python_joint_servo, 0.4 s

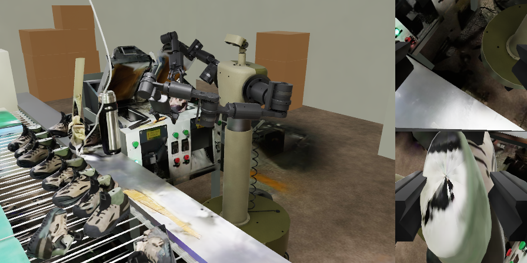R joints 40 13 1 -108 136 92 4, 256 -340 443, 15 59 -79, 70 -63 -34, 46. L joints -7 95 -8 -21 54 -101 -83, 431 37 340, -34 -54 -77, -77 63 -10, 77. Camera 863 1675 897, -32 -88 -34, -94 34 0
right.servo_j([0.690, 0.228, 0.022, -1.887, 2.373, 1.614, 0.068])
right.gripper.move(0.046)
left.servo_j([-0.125, 1.667, -0.135, -0.370, 0.942, -1.755, -1.443])
left.gripper.move(0.077)

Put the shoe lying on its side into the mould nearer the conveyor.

right.servo_j([0.689, -0.129, 0.175, -1.932, 2.377, 1.930, -0.079])
right.gripper.move(0.000)
left.gripper.move(0.078)
